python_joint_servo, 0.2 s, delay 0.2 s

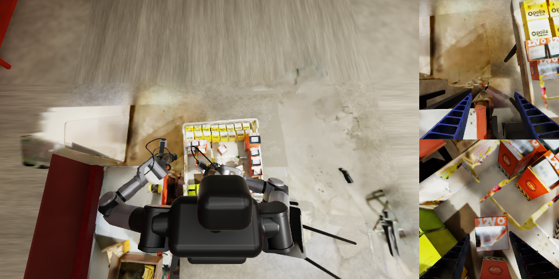R joints -33 -24 66 -98 -21 59 -72, 274 51 112, 26 42 -87, 85 -53 0, 63. L joints -14 61 -37 -112 27 57 39, 373 293 172, 50 -2 -87, -3 -100 0, 70. Camera 71 9 1450, 30 1 -95, 0 -100 -1
right.servo_j([-0.578, -0.410, 1.158, -1.711, -0.359, 1.030, -1.252])
right.gripper.move(0.063)
left.servo_j([-0.250, 1.059, -0.643, -1.962, 0.465, 0.993, 0.677])
left.gripper.move(0.070)

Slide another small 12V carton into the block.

right.servo_j([-0.469, -0.706, 1.046, -2.055, -0.376, 1.094, -1.153])
right.gripper.move(0.068)
left.servo_j([-0.276, 0.957, -0.763, -2.043, 0.337, 1.010, 0.757])
